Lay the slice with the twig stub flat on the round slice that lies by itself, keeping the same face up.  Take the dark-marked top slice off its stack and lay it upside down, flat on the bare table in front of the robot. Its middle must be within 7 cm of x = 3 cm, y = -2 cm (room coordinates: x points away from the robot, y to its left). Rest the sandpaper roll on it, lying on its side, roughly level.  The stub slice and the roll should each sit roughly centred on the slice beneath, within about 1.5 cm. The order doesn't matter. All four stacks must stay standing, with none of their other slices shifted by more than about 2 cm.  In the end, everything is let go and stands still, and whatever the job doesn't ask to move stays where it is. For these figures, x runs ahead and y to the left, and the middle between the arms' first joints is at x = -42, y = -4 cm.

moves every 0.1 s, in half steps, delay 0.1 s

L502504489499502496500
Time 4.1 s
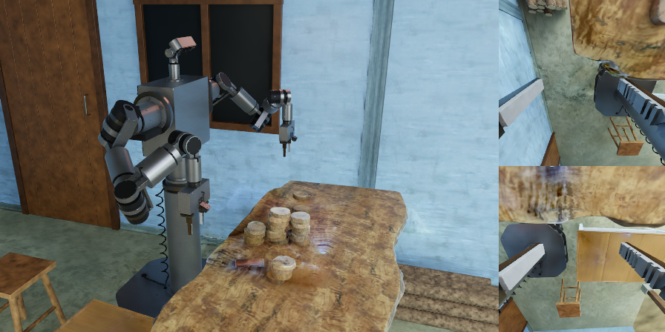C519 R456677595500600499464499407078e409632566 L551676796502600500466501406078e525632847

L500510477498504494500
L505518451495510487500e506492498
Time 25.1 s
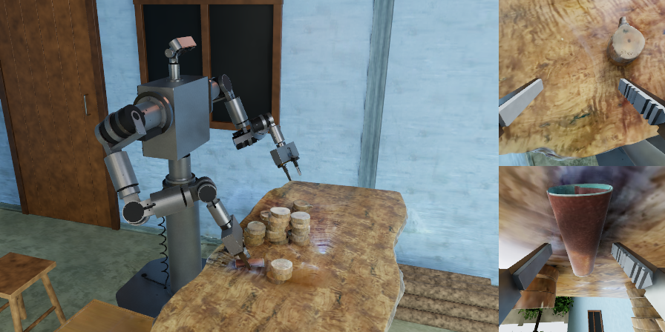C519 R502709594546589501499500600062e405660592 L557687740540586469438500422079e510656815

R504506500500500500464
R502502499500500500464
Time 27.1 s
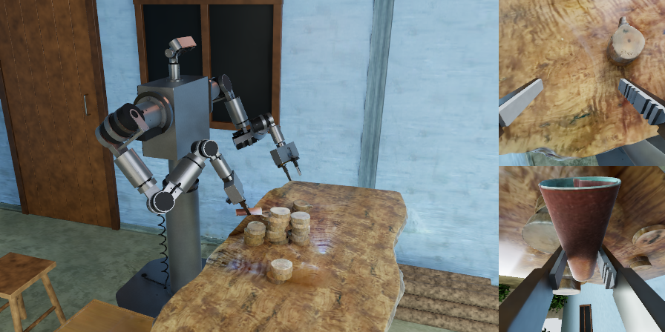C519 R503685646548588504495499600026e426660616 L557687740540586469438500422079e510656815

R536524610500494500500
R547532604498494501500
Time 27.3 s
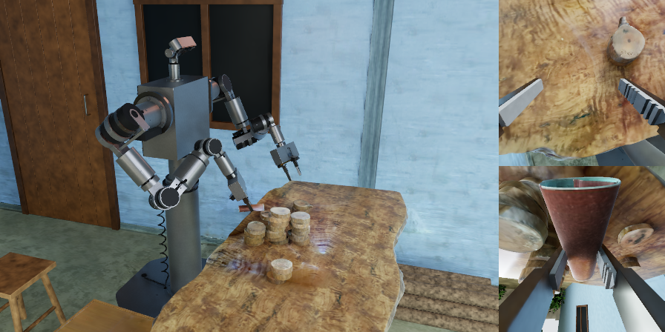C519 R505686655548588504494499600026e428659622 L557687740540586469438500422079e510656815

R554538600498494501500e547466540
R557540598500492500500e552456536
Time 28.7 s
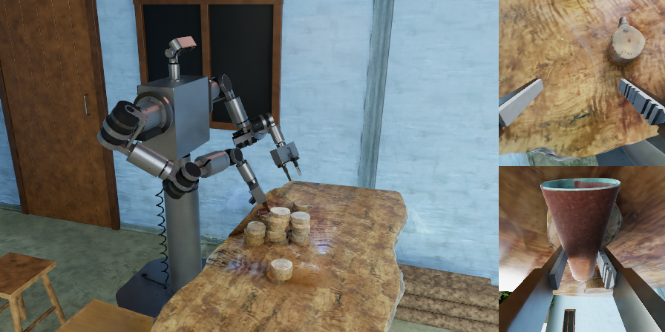C519 R524707691547588506486500599026e446643639 L557687740540586469438500422079e510656815

hold
R500500500500500500533
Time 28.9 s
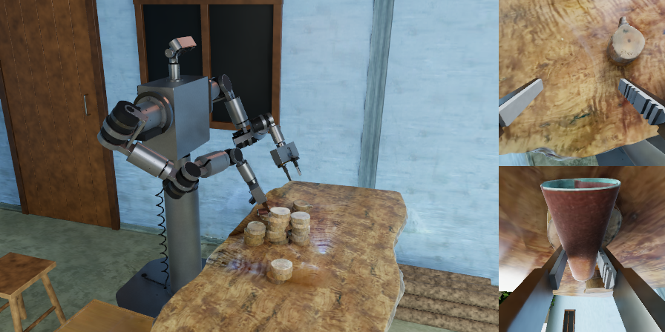C519 R524707691546588506486500599026e446643639 L557687740540586469438500422079e510656815

R500500500500500500533
R500500500500500500515
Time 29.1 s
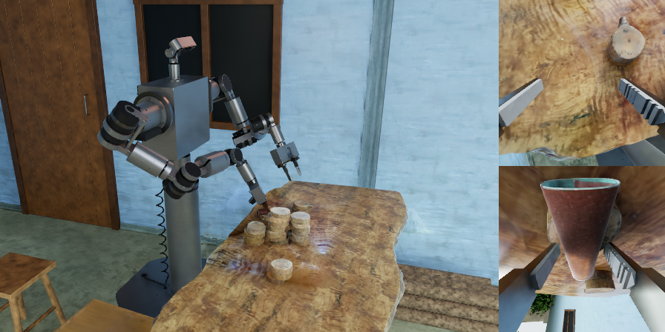C519 R524707691546588506486500599052e446643639 L557687740540586469438500422079e510656815

hold
hold
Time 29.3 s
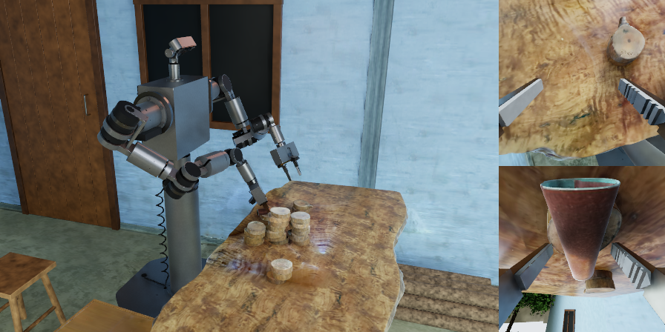C519 R524707691546588506486500599060e446643638 L557687740540586469438500422079e510656815

hold
R496490501
R494480500
R485460493
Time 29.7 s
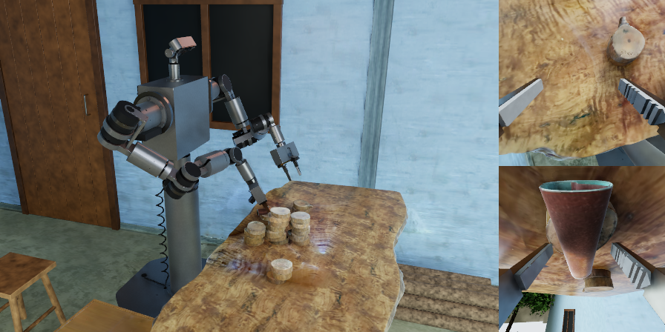C519 R523706691546588507486500599060e446643638 L557687740540586469438500422079e510656815

R478444487e516484462
R462444465e511490438
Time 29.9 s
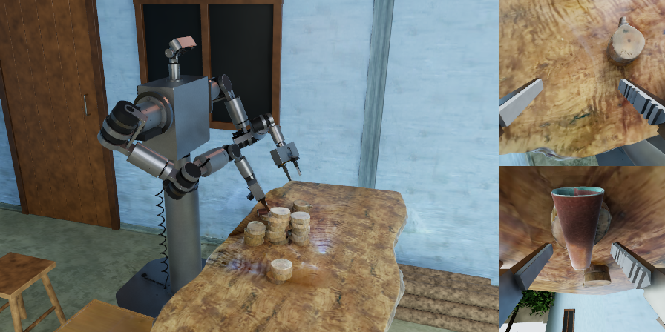C519 R521701691546588507486499599060e447642635 L557687740540586469438500422079e510656815

R448448445
R439456433
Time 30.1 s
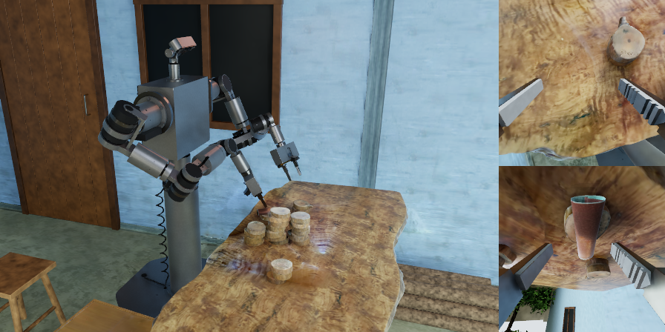C519 R519696688547588507485500599060e448641630 L557687740540586469438500422079e510656815

R438462429
R455474446
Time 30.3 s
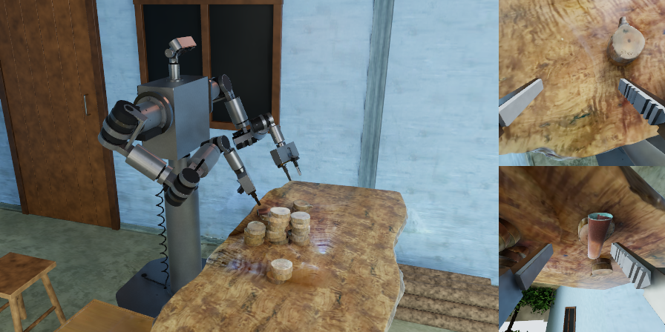C519 R510690680546588507485500599060e446643621 L557687740540586469438500422079e510656815

R472484465
R486494484
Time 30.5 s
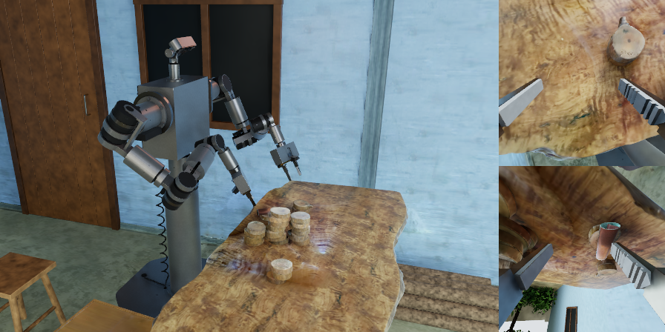C519 R506687674546588507486500599060e444644616 L557687740540586469438500422079e510656815

R496500495
hold
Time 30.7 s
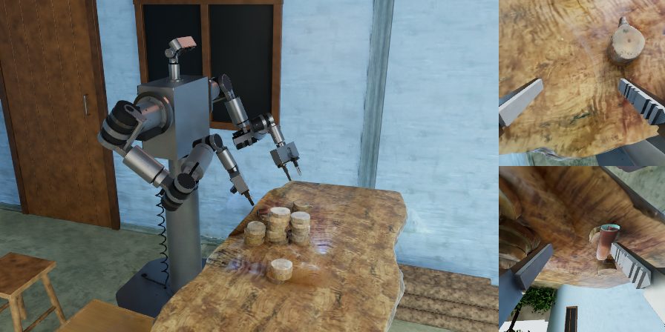C519 R505687673546588507486500599060e444645615 L557687740540586469438500422079e510656815

hold
hold
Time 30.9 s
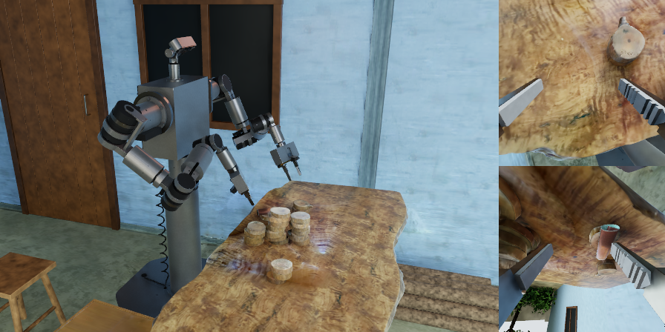C519 R505687673546588507486500599060e444645615 L557687740540586469438500422079e510656815

hold
hold
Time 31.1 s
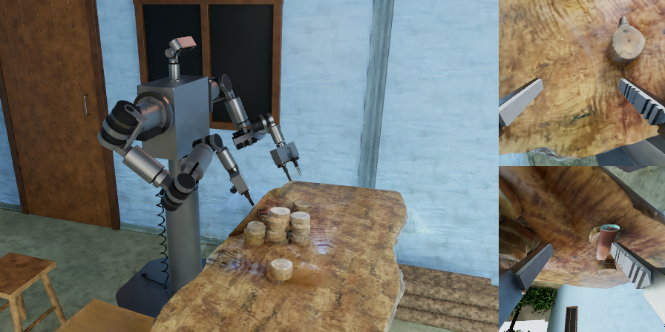C519 R505687673546588507486500599060e444645615 L557687740540586469438500422079e510656815

hold
hold
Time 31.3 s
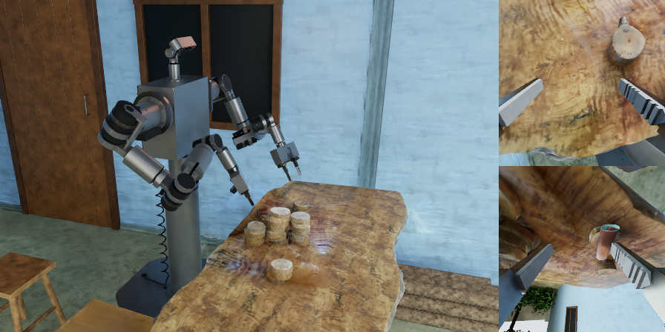C519 R505687673546588507486500599060e444645615 L557687740540586469438500422079e510656815

hold
hold
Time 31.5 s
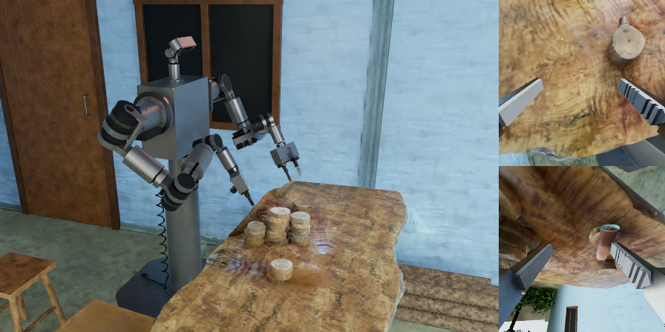C519 R505687673546588507486500599060e444645615 L557687740540586469438500422079e510656815

hold
hold
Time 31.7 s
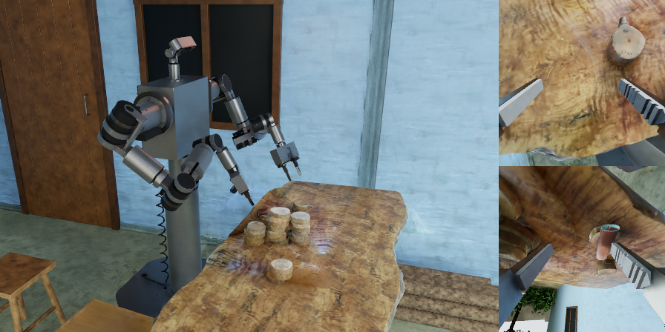C519 R505687673546588507486500599060e444645615 L557687740540586469438500422079e510656815

hold
hold
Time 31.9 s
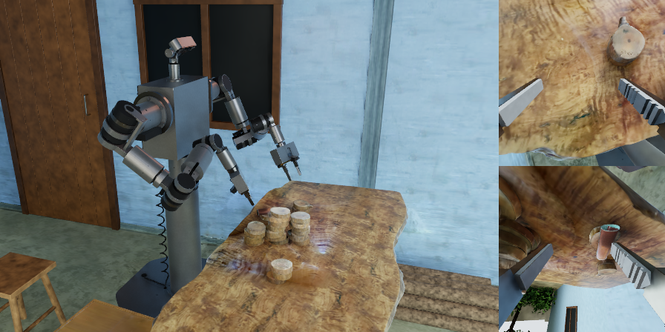C519 R505687673546588507486500599060e444645615 L557687740540586469438500422079e510656815

done
